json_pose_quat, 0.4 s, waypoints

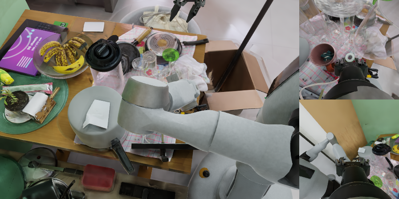R 444 -100 449, 2 91 -41, 83 -24 -50, 80. L 409 -42 18, 27 -30 -91, -59 -80 8, 51. Camera 178 520 1040, 27 -44 -85, -86 -52 0
{"right": {"position": [0.444, -0.100, 0.449], "rotation": [0.478, -0.742, -0.390, -0.262], "gripper": 0.080}, "left": {"position": [0.409, -0.042, 0.018], "rotation": [0.103, 0.931, -0.299, 0.180], "gripper": 0.051}}

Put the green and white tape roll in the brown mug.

{"right": {"rotation": [0.478, -0.742, -0.391, -0.262], "gripper": 0.079}, "left": {"position": [0.400, -0.022, 0.076], "rotation": [0.101, 0.934, -0.298, 0.172], "gripper": 0.030}}
